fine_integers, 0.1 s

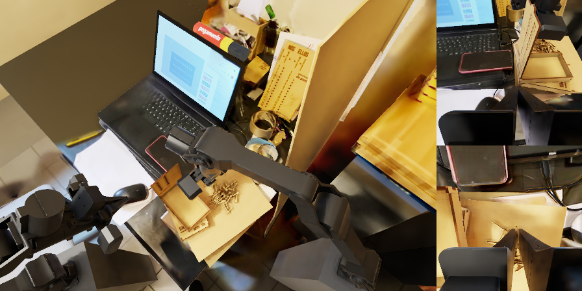R 254 -15 107, 15 1 -99, 63 -77 9, 2. L 164 199 183, 51 -62 -60, -78 -63 0, 0. Camera 7 -29 791, 44 -1 -90, -2 -100 0
25430,-1494,10668,29083,10516,2243,201,16431,19932,18323,22637,-10820,11404,0

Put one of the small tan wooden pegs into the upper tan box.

25281,-1469,10736,29129,10522,2265,0,16439,19914,18331,22639,-10819,11407,0
